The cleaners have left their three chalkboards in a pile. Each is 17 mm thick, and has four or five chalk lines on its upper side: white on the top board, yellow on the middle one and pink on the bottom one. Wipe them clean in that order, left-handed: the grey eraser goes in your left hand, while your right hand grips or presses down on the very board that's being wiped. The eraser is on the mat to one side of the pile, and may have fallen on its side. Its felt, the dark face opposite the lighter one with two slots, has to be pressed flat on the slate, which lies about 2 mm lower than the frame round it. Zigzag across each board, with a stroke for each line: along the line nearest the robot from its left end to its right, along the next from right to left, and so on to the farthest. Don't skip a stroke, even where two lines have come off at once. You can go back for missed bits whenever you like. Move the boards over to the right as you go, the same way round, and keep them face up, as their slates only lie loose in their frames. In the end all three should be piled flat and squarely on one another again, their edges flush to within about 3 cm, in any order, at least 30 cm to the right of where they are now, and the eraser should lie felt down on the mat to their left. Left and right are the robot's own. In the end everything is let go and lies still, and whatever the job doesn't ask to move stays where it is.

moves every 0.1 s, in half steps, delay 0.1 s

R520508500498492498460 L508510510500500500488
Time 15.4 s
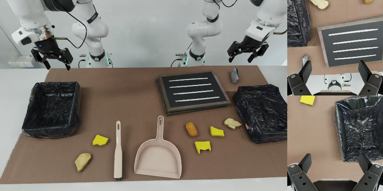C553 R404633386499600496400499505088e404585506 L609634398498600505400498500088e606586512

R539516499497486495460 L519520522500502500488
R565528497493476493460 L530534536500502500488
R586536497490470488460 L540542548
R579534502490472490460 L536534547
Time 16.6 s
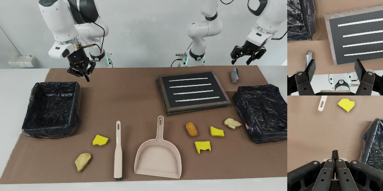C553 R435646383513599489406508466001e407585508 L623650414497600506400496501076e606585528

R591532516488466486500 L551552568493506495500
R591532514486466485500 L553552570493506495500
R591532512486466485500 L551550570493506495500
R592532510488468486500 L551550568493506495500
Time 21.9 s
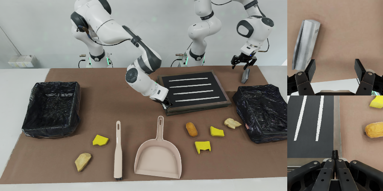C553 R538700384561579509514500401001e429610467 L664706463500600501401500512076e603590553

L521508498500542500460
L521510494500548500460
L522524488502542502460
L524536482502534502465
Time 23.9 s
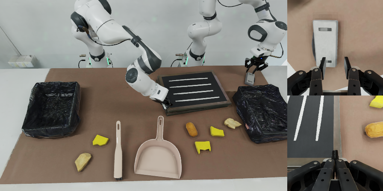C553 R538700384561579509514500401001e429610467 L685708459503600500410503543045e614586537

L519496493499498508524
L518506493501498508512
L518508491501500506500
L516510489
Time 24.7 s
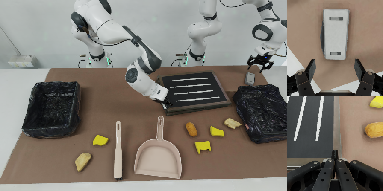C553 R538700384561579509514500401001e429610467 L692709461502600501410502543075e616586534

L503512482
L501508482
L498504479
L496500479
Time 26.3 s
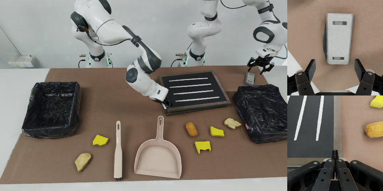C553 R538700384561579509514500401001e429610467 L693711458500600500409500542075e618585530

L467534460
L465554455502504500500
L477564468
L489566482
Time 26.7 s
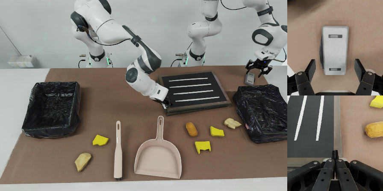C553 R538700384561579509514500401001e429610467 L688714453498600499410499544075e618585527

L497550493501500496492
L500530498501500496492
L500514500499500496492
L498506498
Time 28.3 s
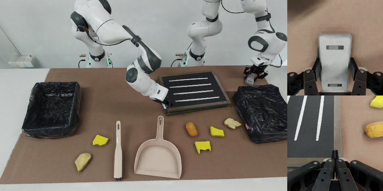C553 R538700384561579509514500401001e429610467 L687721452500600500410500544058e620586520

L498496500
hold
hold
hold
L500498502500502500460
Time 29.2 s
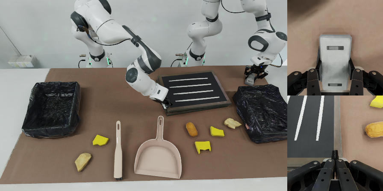C553 R538700384561579509514500401001e429610467 L687721451500600500410500544049e620586520

L500502502500500500460
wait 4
L500484502
L500466502
L500442500
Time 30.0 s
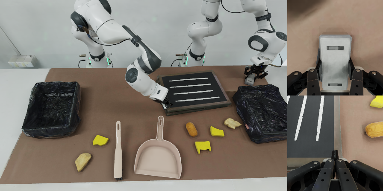C553 R538700384561579509514500401001e429610467 L687720452500600501410500544049e619586521

L501418496
L497400491
L494390491
L494410491
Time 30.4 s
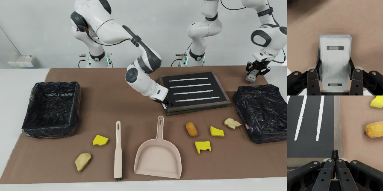C553 R538700384561579509514500401001e429610467 L686711453500600501410499544049e617585528

L482432489498486500490
L470452489500472500490
L454472486500460500490
L444482486500454500490
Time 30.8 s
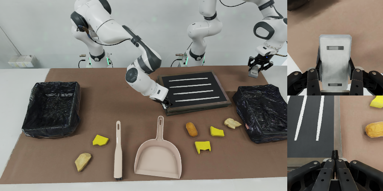C553 R538700384561579509514500401001e429610467 L682700452499600501406499533049e614586537

L435492486500450500490
L428496491500450500490
L426496491498448502490
L424494491498448502490
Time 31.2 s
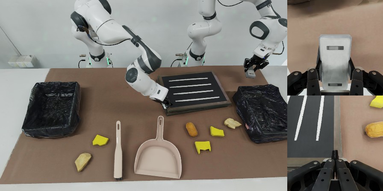C553 R538700384561579509514500401001e429610467 L674700451500600502401500511049e611586539

L423494490496448501490
L421492488495448503490
L419494488495448505490
L419494488495448505490
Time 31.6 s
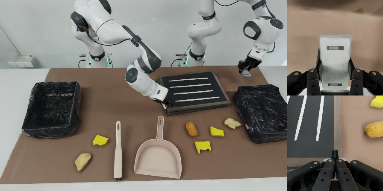C553 R538700384561579509514500401001e429610467 L664700450501600503401502484049e607587543

R498506500 L419494488495448505490
R496512499 L419494488495448505490
R496518499 L417494487495448505490
R496522499 L419494488495448505490
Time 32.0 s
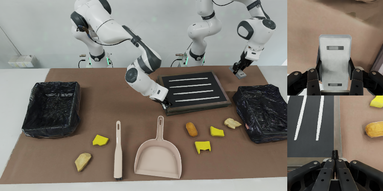C553 R538700384560579509514500401001e429610467 L654700449500600503409502458049e603587546

R498522498 L419494490497446506490
R501520496 L419494490497446506490
R503518494 L419494488497448506490
R503518494 L419494488495448505490
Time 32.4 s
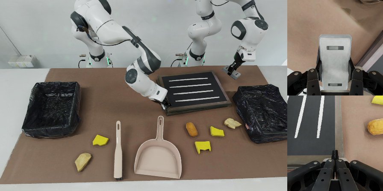C553 R537702384560580509514501401001e429610467 L642700448500600503426502432049e599589549

R505520493 L419494488495448505490
R505522493 L419494490495448505490
R506522491 L419494490495448505490
R506522491 L417494489497448506490
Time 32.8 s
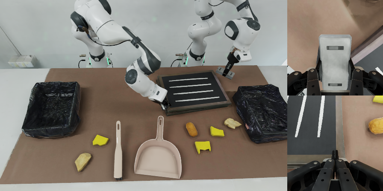C553 R537703385560580510514502401001e429610467 L632700447499600502445502417049e596589550

R506522489 L417494489497448506490
R506522489 L417494487497448506490
R506522489 L417494487497448506490
R506522487495500495500 L415492487497448506490
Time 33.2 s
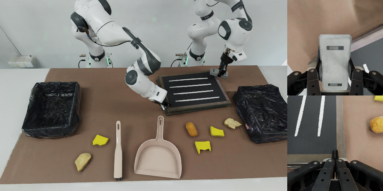C553 R536704385559580510514502401001e429611466 L621700445499600502473502404049e592591553

R506522487495500495500 L415492489497448506490
R506524487495500495500 L415494489495448505490
R506524487 L421496490495450505490
R508522489494500497500 L429500489495452507490
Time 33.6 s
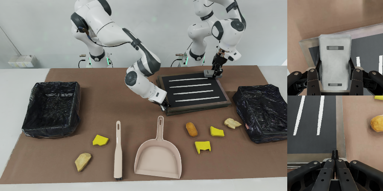C553 R536706385560580510514502401001e430611466 L612700444499600502497502400049e590592554

R508520489494500497500 L446500493497468508490
R508518489494500497500 L459508493497482508490
R508518489494498497500 L467514492497492508490
R508518489494498497500 L469518490497496508490
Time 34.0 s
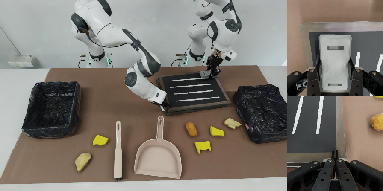C553 R536707385560580510514503401001e430611466 L606702445499600502514502401049e588593554

R510518488494498497500 L470518487495498507490
R510518488494498497500 L472518485495500507490
R510518488494500497500 L475520483495500507490
R510518488494500497500 L475520483495500507490
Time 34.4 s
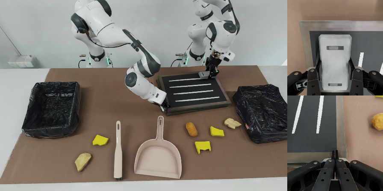C553 R536707385560580511514503401001e430611465 L606704446500600501514501401049e587593554

R510520488494500497500 L475520481497500508490
R510522488494500497500 L473518481497500508490
R510522488494500497500 L473514481496500509490
R510522488494500497500 L473512479496500509490
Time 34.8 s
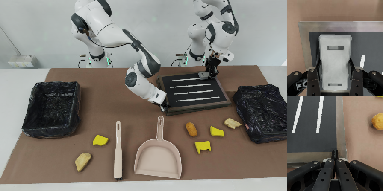C553 R536707385560580510514503401001e430612465 L606706446500600501515501401049e587593554

R510522488494500497500 L473510479498500510490
R510522488494500497500 L473508479498500510490
R508522489 L473508479498502510490e502490476
R507522493 L473506479498502510490
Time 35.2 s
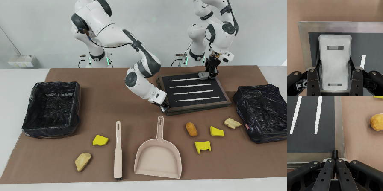C553 R537707384560579509513501401001e430612465 L606706446500600500515500401049e587593554

R503522496 L479506482499502506490
R502522498 L486502485
R500522498 L494498489
R500522498 L497496491
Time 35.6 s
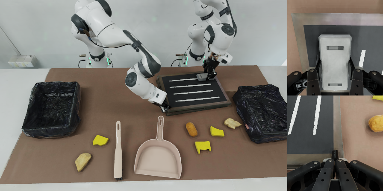C553 R537707384561579508513500401001e430612465 L603707444497600500515500401049e587592552

R500522498 L501496496
R500522498
R500522498
R500522498 L501500504
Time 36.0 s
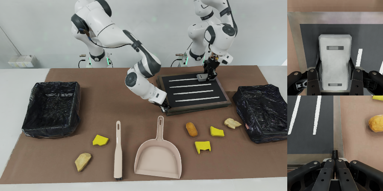C553 R537707384561579508513500401001e430612465 L602707443496600500515500401049e587591551

R500522498 L501498504
R500522498 L501498504
R500522498 L501498504
R500522498 L501498504
R500522498 L501498504
R500522498 L501498504
R500522498 L495506505
R500522498 L489512504
R500522498 L475516504
R500522498 L463518502
R500522498 L443516498
R500522498 L426516495
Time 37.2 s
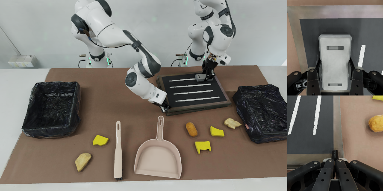C553 R537707384561579508513500401001e430612465 L599708443496600500513501401049e587592551

R500522498 L408512492
R500522498 L399510488
R500522498 L395508485
R500522498 L391508483
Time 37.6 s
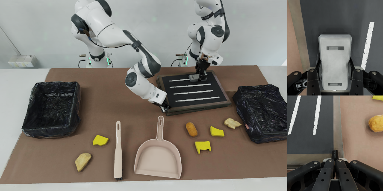C553 R537707384561579508513500401001e430612465 L588709443497600500513500401049e586592552

R500522498 L390510480
R500522498 L392510479
R500522498 L390510478
R500522498 L388510480502498502490
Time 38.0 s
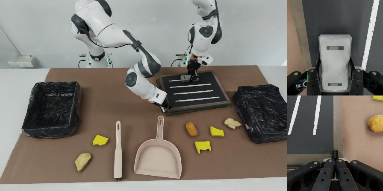C553 R537707384561579508513500401001e430612465 L572709442499600499513499401049e586591549

R500522498 L387510482502498500490
R500522498 L385508482
R500522498 L388508480502498498490
R500522498 L394508479
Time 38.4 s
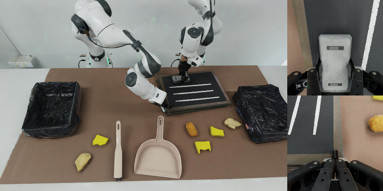C553 R537707384561579508513500401001e430612465 L557709441499600500513500401049e585590544

R500522498 L417502451501498496490e500484407
R500522498 L440496424501498496490
R500522498 L462494418
R500522498 L493500415502496498490
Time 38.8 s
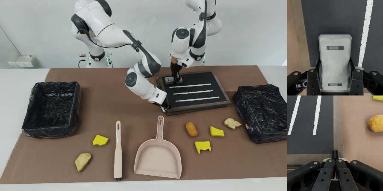C553 R537707384561579508513500401001e430612465 L548708436502600499513499401049e585589537

R500522498 L517508418
R500522498 L544512445
R500522498 L558512470
R500522498 L573510489
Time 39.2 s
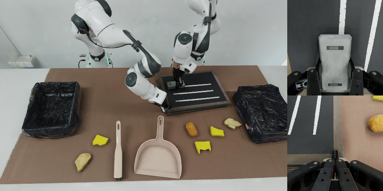C553 R537707384561579508513500401001e430612465 L553709426502600501515501401049e587587526

R500522498 L587506499
R500522498 L596504507
R500522498 L577502512
R500522498 L580502516495500495490
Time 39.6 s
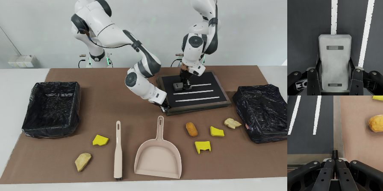C553 R537707384561579508513500401001e430612465 L563709425501600503514502401049e588587526

R500522498 L586500521495500495490
R500522498 L596500521
R500522498 L578500520
R500522498 L578500520
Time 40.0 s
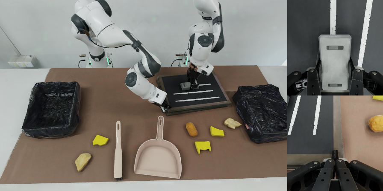C553 R537707384561579508513500401001e430612465 L575709426502600502514502401049e587587529

R500522498 L580498518496500501490
R500522498 L592498518
R500522498 L574498515
R500522498 L576498516
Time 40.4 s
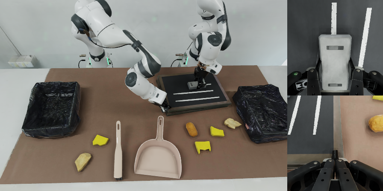C553 R537707384561579508513500401001e430612465 L586709427501600502514502401049e588587532

R500522498 L581498514496500501490
R500522498 L593498516
R500522498 L577500514
R500522498 L558498482494500501490
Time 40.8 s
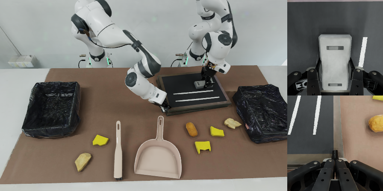C553 R537707384561579508513500401001e430612465 L598709429499600502514502401049e589587533

R500522498 L539496450493500503490
R500522498 L526498444
R500522498 L501504427
R500522498 L479512415499502504490
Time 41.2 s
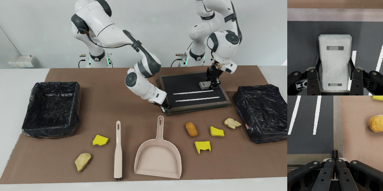C553 R537707384561579508513500401001e430612465 L604707424498600499515499401049e590587530

R500522498 L472518420
R500522498 L448520436
R500522498 L431520455
R500522498 L414516469
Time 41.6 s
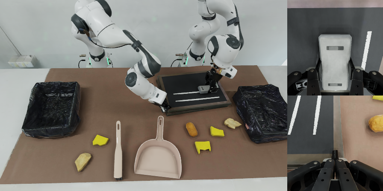C553 R537707384561579508513500401001e430612465 L599708417496600499514500401049e593586523

R500522498 L429512477
R500522498 L424510482
R500522498 L420510484
R500522498 L410510482
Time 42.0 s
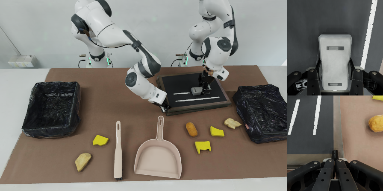C553 R537707384561579508513500401001e430612465 L586709415496600500514500401049e593586520

R500522498 L424510482
R500522498 L420510480
R500522498 L417512477500498498490
R500522498 L405512473501498496490
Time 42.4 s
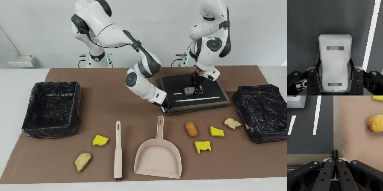C553 R537707384561579508513500401001e430612465 L574709414497600500514500401049e593586518

R500522498 L419512475
R500522498 L415512475
R500522498 L413512476500498498490
R500522498 L403510477
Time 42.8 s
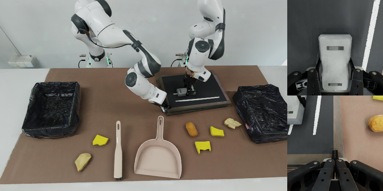C553 R537707384561579508513500401001e430612465 L563709413499600500514500401049e595587513

R500522498 L414510481
R500522498 L434506458502498498490
R500522498 L460500430
R500522498 L474498428505498497490
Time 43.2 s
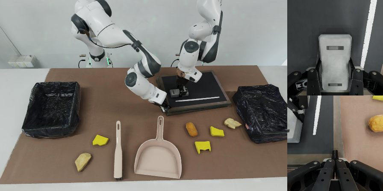C553 R537707384561579508513500401001e430612465 L554708410501600499513498401049e597587507

R500522498 L499508423
R500522498 L526518423504498499490
R500522498 L527522442
R500522498 L540520467
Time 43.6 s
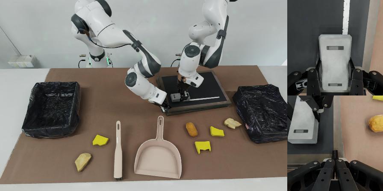C553 R537707384561579508513500401001e430612465 L555707400502600500513499401049e602590497

R500522498 L552516491
R500522498 L573510501
R500522498 L592506508
R500522498 L605506515
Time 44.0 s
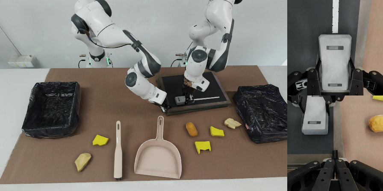C553 R537707384561579508513500401001e430612465 L562709397502600501514501401049e605591495

R500522498 L584504517
R500522498 L584504519
R500522498 L586504521
R500522498 L596504519
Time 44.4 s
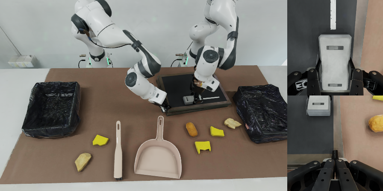C553 R537707384561579508513500401001e430612465 L574709398502600502514502401049e605589499

R500522498 L578504516
R500522498 L582504517
R500522498 L582502517496500499490
R500522498 L590502518496500501490
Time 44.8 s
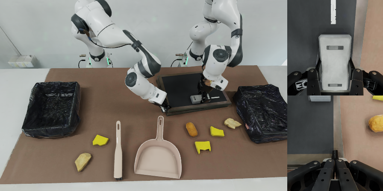C553 R537707384561579508513500401001e430612465 L587709400501600502514502401049e604588503

R500522498 L576502516
R500522498 L571502515
R500522498 L560502515494498499490
R500522498 L554502514
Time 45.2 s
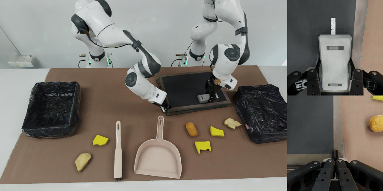C553 R537707384561579508513500401001e430612465 L597709401500600502514502401049e604587505

R500522498 L551502513
R500522498 L545502512
R500522498 L537502511496500499490
R500522498 L531502510
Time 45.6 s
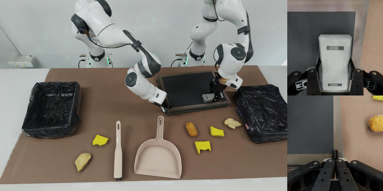C553 R537707384561579508513500401001e430612465 L604709402499600502514502401049e604587506

R500522498 L529502509
R500522498 L523504508
R500522498 L523498508
R500522498 L521494510
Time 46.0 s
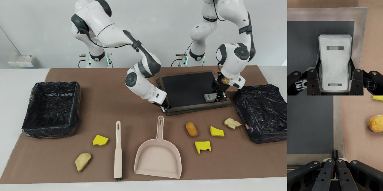C553 R537707384561579508513500401001e430612465 L607709402499600502514502401049e604587507

R500522498 L519494509
R500522498 L515494509
R500522498 L511496508
R500522498 L506498509
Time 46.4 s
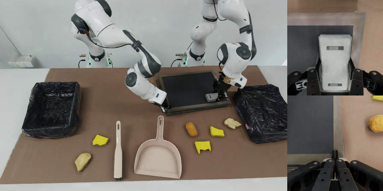C553 R537707384561579508513500401001e430612465 L609708402499600501514501401049e604587507

R500522498 L505498507
R500522498 L503500505
R500522498
R500522498
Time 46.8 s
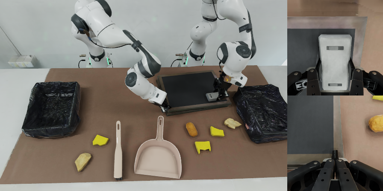C553 R537707384561579508513500401001e430612465 L610708403500600501515501401049e603586509

R500522498 L494502497
R500522498 L494502497
R500522498 L496500497
R500522498
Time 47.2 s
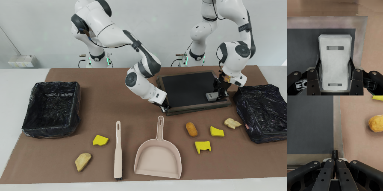C553 R537707384561579508513500401001e430612465 L610708403500600500514500401049e602586509

R500522498
R500522498
R500522498
R500504498 L504484503
R500488498 L509466508
R498464500 L519446530
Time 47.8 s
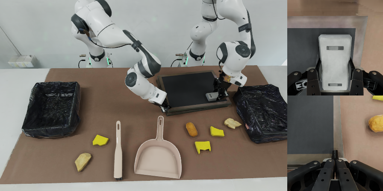C553 R537707384561579508513500401001e430612465 L610708403499600500515500401049e602586510

R496440499 L527430552
R484430501504506503540 L529440576
R471422505505512507540 L530458597
R459424513506518509540 L526478606
